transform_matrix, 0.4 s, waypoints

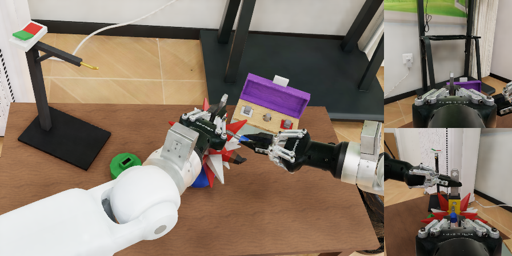R 449 -79 487, 52 78 -36, 83 -56 -1, 14. L 499 -27 533, 79 -57 -22, -58 -81 2, 7. Camera 3 199 1130, 58 -21 -79, -13 -98 16
right matrix: 0.208 0.829 0.520 0.449 0.292 -0.560 0.776 -0.079 0.933 -0.010 -0.359 0.487; gripper: 0.014
left matrix: 0.192 -0.579 0.792 0.499 -0.114 -0.815 -0.568 -0.027 0.975 0.019 -0.222 0.533; gripper: 0.007

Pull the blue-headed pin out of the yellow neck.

right matrix: 0.206 0.826 0.524 0.439 0.291 -0.563 0.774 -0.087 0.934 -0.007 -0.356 0.491; gripper: 0.000
left matrix: 0.207 -0.578 0.790 0.498 -0.123 -0.816 -0.565 -0.025 0.971 0.020 -0.240 0.526; gripper: 0.000
